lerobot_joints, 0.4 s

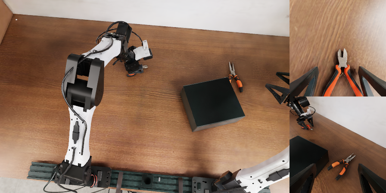R joints -46 123 98 -79 -72 -107, 382 -415 183, 63 71 -31, 75 -66 3, 65. L joints -10 138 106 -42 25 57, 499 95 17, 17 -46 -87, -94 -34 0, 66. Camera 8 32 803, 39 3 -92, 10 -100 1
{"right_j1.pos": -46.3, "right_j2.pos": 123.4, "right_j3.pos": 98.4, "right_j4.pos": -79.3, "right_j5.pos": -71.7, "right_j6.pos": -106.9, "right_grip.pos": 69, "left_j1.pos": -10.1, "left_j2.pos": 138.1, "left_j3.pos": 106.3, "left_j4.pos": -42.0, "left_j5.pos": 25.3, "left_j6.pos": 56.9, "left_grip.pos": 70}

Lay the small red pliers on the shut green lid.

{"right_j1.pos": -46.3, "right_j2.pos": 123.4, "right_j3.pos": 98.4, "right_j4.pos": -79.3, "right_j5.pos": -71.7, "right_j6.pos": -106.9, "right_grip.pos": 70, "left_j1.pos": -10.6, "left_j2.pos": 138.2, "left_j3.pos": 105.9, "left_j4.pos": -42.1, "left_j5.pos": 25.3, "left_j6.pos": 55.6, "left_grip.pos": 71}
